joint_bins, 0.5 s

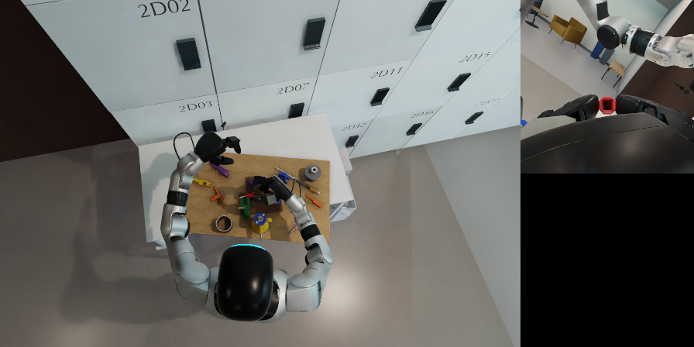R joints -33 -25 35 25 23 -28 17, 294 22 192, -45 89 -2, 74 39 55, 15, tips -26 75 134, -26 96 126, -55 42 57. L joints -56 40 -19 34 12 -27 -22, 396 82 260, -4 -72 -69, 61 -56 55, 25, tips 26 65 128, 31 99 127, 56 43 50. Camera -14 -21 1181, 36 2 -93, 8 -100 1

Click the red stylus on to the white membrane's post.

143 122 117 114 189 170 152 0 128 128 128 128 128 128 128 128 128 124 99 125 190 165 33 214 89 128 127 128 128 128 128 128 128 128
